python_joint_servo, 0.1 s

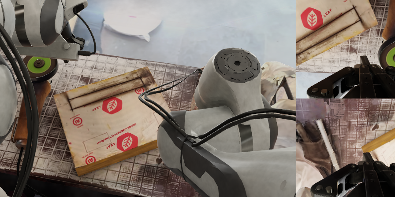R joints 14 -34 19 -167 16 145 19, 314 -55 198, 16 9 -98, 1 100 9, 0. L joints -2 -7 11 -143 -1 144 6, 486 313 202, 13 0 -99, -4 100 0, 0. Camera -107 -12 965, 55 9 -83, 17 -99 0
right.servo_j([0.250, -0.587, 0.337, -2.923, 0.279, 2.528, 0.328])
right.gripper.move(0.000)
left.servo_j([-0.029, -0.124, 0.185, -2.500, -0.013, 2.513, 0.102])
left.gripper.move(0.000)

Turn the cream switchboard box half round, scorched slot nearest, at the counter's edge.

right.servo_j([0.264, -0.259, 0.420, -2.792, 0.312, 2.653, 0.425])
left.servo_j([-0.033, 0.123, 0.184, -2.324, -0.079, 2.496, 0.154])
